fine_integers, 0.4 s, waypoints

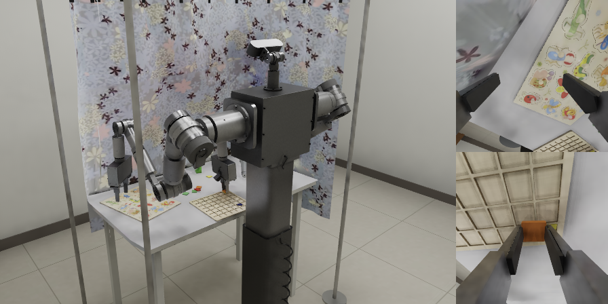R 326 -39 34, -2 -8 -100, 99 -14 -1, 23. L 467 428 100, 3 2 -100, 65 -76 0, 80. Camera -1029 1088 868, 72 -61 -34, -64 -76 0
32586,-3857,3399,23329,20361,-1026,2320,46685,42802,9965,-29361,-10822,-517,8000

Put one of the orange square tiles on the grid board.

26570,-1340,2727,22055,21305,-1142,1275,46681,42800,9953,-29354,-10836,-509,8000
